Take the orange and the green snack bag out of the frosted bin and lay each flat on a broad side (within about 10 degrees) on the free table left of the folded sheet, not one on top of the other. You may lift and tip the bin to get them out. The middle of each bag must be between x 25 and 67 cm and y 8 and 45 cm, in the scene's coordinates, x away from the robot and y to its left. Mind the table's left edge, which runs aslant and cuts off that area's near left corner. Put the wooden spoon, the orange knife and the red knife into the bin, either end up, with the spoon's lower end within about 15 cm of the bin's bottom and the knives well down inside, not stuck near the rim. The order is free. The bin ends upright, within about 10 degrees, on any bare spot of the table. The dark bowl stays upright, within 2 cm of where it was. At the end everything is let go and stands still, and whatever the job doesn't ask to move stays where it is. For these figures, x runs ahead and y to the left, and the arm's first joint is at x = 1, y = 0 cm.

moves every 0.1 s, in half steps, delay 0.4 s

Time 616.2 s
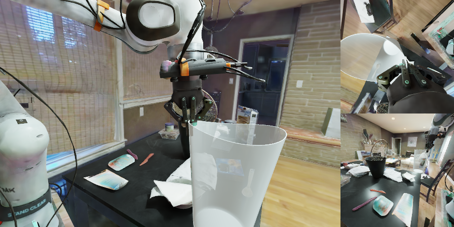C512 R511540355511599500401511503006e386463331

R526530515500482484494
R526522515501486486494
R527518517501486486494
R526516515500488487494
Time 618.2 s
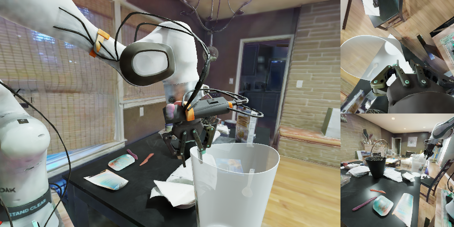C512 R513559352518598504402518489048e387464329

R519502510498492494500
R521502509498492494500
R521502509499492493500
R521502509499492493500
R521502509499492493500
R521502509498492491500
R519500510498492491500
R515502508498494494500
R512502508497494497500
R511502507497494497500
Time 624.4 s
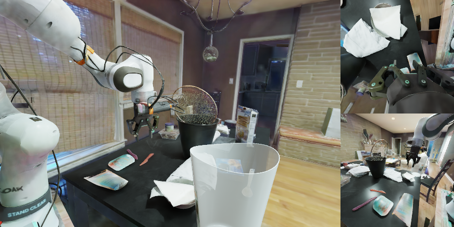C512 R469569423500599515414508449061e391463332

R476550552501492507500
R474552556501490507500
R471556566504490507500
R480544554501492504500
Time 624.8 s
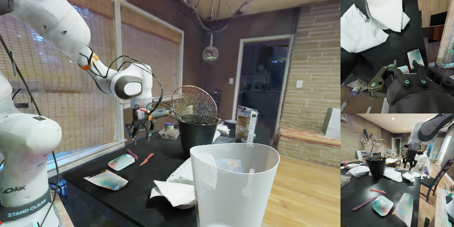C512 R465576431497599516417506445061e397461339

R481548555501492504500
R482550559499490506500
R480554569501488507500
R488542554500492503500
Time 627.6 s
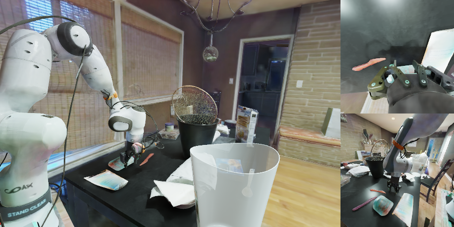C512 R443625466483597516431500428061e401472405

R497496518
R497496518
R497496518
R496496517
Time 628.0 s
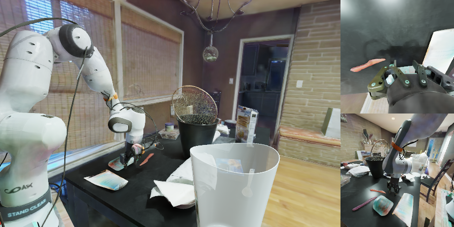C512 R443626466483597516431500428061e401473406

R496498517
R496498514
R496498511
R496498511
R496498511
R498498510
R498500504
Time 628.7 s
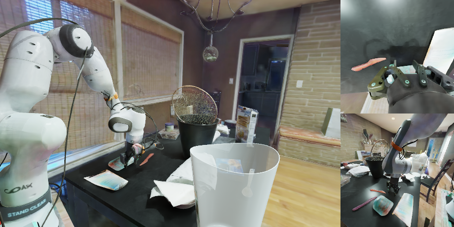C512 R443626467483597517431500428061e401473406

hold
hold
hold
hold
hold
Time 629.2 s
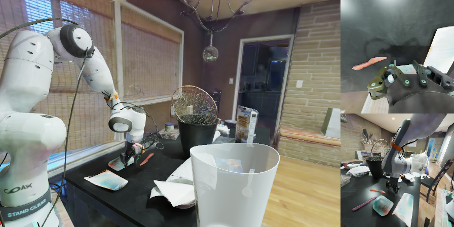C512 R443626468482597518431501428061e401474406

hold
R494508505
R492516506
R489526512
R487534513
R481530524
R474524532
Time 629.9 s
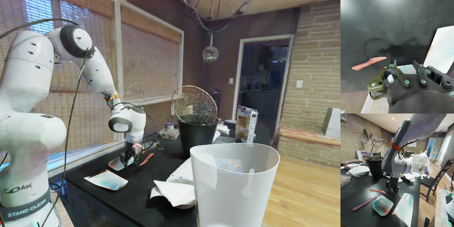C512 R443626469482597518431500428061e401474407

R466516544
R461508551
R458504553
R457502554498504494500
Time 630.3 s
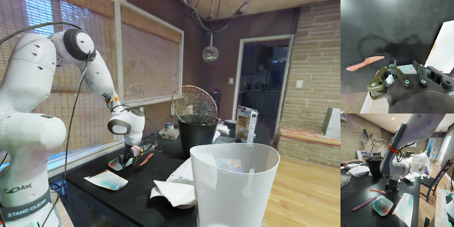C512 R439630471480596518431499428061e401476410

R468502540498504494500
R473504533498504494500
R479504528498504494500
R481504527496504495500
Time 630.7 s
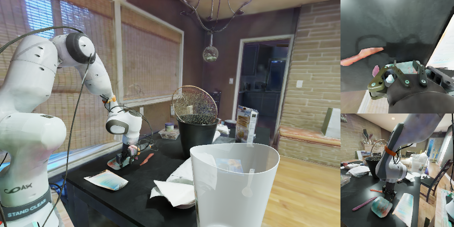C512 R433631478479596519432499426061e399478412

R484504524496504495500
R484506521495504494500
R486506517495504494500
R486506514495504494500e492504506
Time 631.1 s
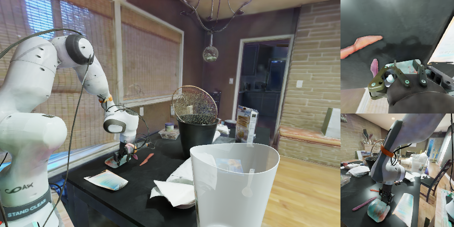C512 R428631483478596519432499426061e397479414

R487504513496502493500e494504505
R487504513496502493500
R493504511498502494500
R499504506496502495500
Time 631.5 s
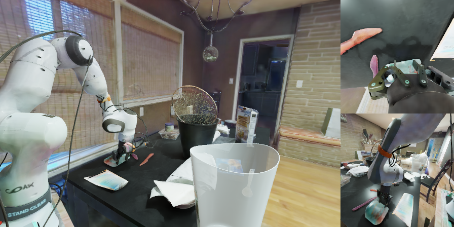C512 R425631486478596519432499427061e396480415

R504506502496504495500
R507504499496504495500
R506504498496504495500
R506504498496502495500
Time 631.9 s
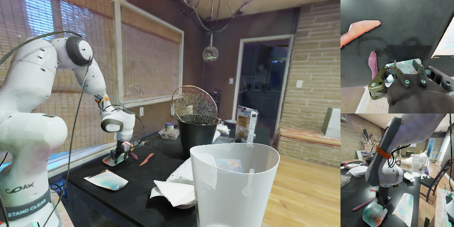C512 R423631488479596519432499427061e395480415

R506504498496502495500
R506504498496502495500
R506504498496502495500
R506504498496502495500
R504504499498502494500
R504504499
hold
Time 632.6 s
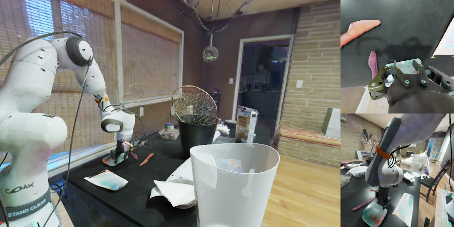C512 R423631488479596519432499427061e395480415

hold
hold
hold
hold
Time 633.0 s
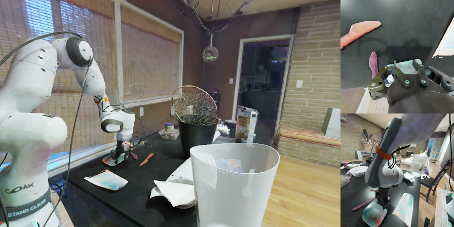C512 R423631488480596518431500427061e395480416

hold
hold
R506484492501502502500
R515470487504502505500
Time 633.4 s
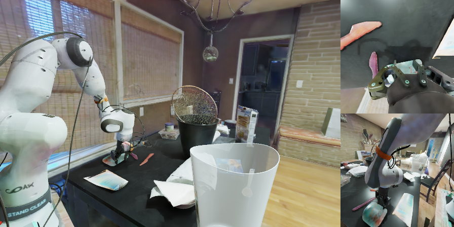C512 R424632488481597518431500427061e395480416

R531450487511506509492
R544430487516508516492
R551422502526512525494
R553418516535514533500
R553424532541514536500
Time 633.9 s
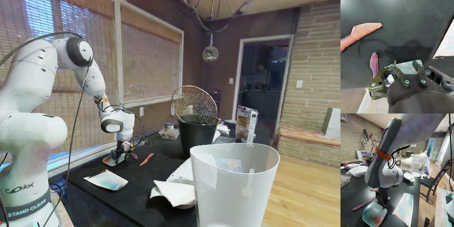C512 R425631488482597518431500428060e396480415

R547430544542514535500
R533444543536510527500
R526458546532506523500
R519468547529504520500
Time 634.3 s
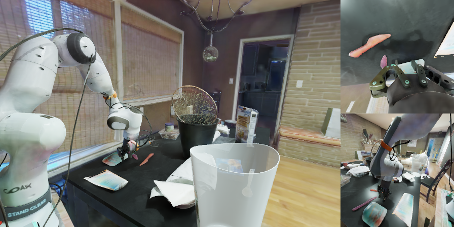C512 R435624489474591531424500435053e402477411

R517474548527504517500
R520482546524504514500
R515486537519502510500
R511490535518500509500
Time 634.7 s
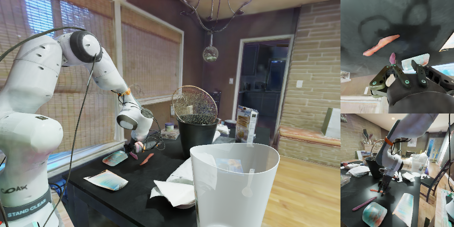C512 R441619492467584543420499440053e408477409

R510492534516500507500
R511492535516500507500
R514492535516500507500
R514492535516500507500
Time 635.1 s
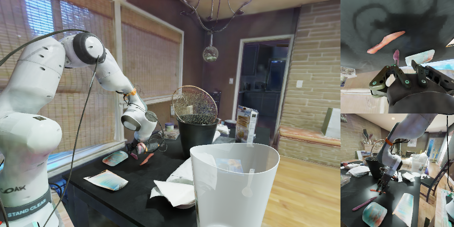C512 R443618496464579550418499443053e411478410

R513490531515498506500
R509488526514498504500
R506486523514498504500
R504484520513498503500
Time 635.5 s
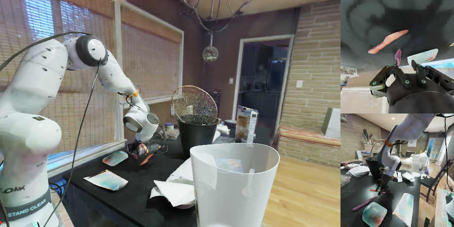C512 R444619498462576552417498444053e412480411

R503484519513498503500
R503482519513498503500
R503482519513498503500
R501482517513496503500
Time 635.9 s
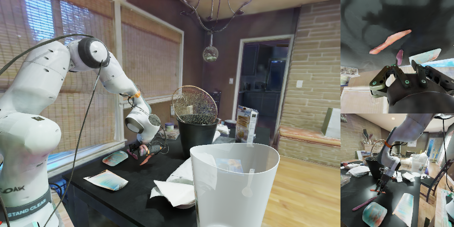C512 R445619500462575553417497444053e414482412

R501484517513496503500
R503484516511496501500
R503484516511498501500
R503484516511498501500
R503484516511498501500
R503484516511498501500
R503484516511498501500
R503486513510498502500
R502488509507498502500
R502494506
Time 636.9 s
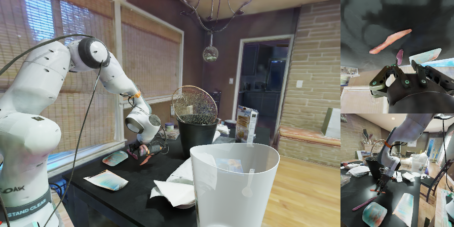C512 R445619500462575554417497444053e414482412

R500496503
R497498503
hold
hold
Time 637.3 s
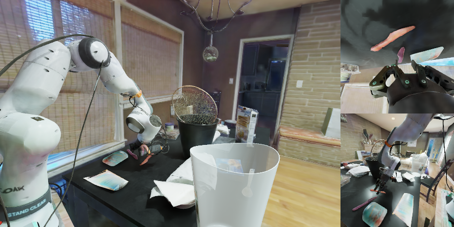C512 R446618502461573557417499444053e414482412

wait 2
R495514509
R490530519502498499500
R486548527500496500500
R487558532
R493556529
R498552523
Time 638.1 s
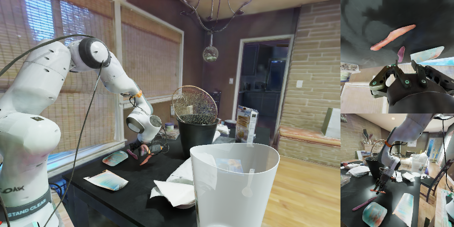C512 R445618502460572557418499443053e415482412

R503544516500498497500
R503536510
R505530509
R505518506
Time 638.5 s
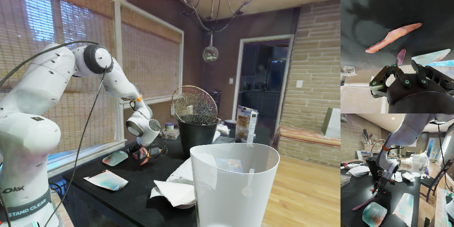C512 R442624506459571557419499442053e416487416

R505516506
R505516503
R504518502
R504520502
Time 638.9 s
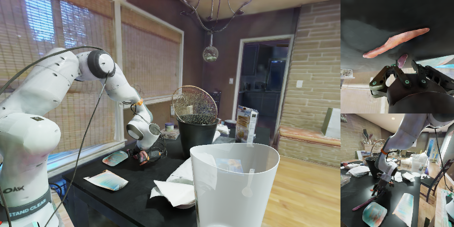C512 R442630507458571556419499441053e416491420

R504516502
R504512502
R503512500
R502512499
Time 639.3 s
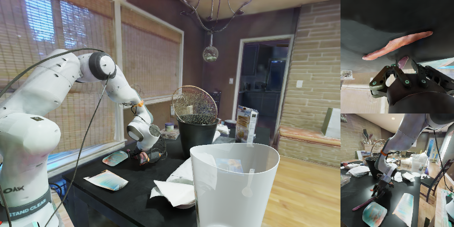C512 R442632507459571557419500441053e417492420

R502512499
R502512499
R502512499
R502512499
R502512499
R502512496
R502512496
R502512496
R502512496
R502512496
R502512496
R502512496
R502512496
R502512496
R502512496
R502510496496500498460
R502506496496500498460
R499508496497500500460
R496510493497500500460
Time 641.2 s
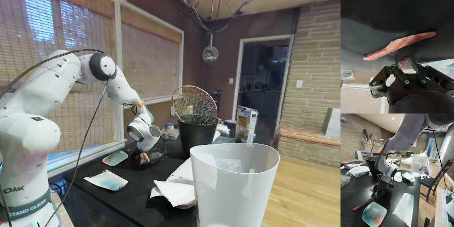C512 R443632508459571557419500441053e417493421

R492510491494500499469
R491510489494500499475
R491510489494500499475
R491510489494500499475
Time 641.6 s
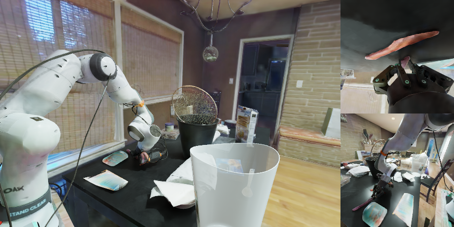C512 R444631509459571558419501442029e418493421

R491510489
R491510489
R491510489
R491510489
R491510489
R491508489
R491510489
R491510489
R491510489
R493482488
R493454488
R498416478493504501490
R506376469490508501490
R518344446486516499490
R512366446487516500490
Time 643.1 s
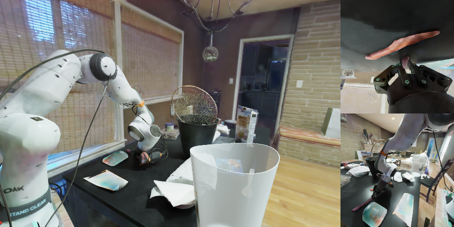C512 R444631509459571558419501442026e417492420

R515362427486520502490
R518366409481526503490
R529362392476534502490
R516386413481526503490
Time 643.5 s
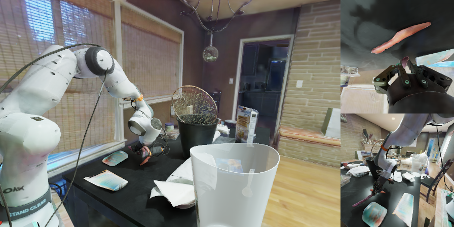C512 R447621508462573556417499445026e416486416

R514380410484528503490
R516378403481532503490
R527370392477536504490
R528356388477540504490
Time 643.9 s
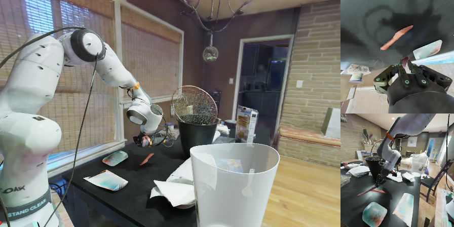C512 R454606499469578554411495455026e411475405

R511386413485530504490
R509386411487530506490
R510388406484532506490
R521380394478538505490
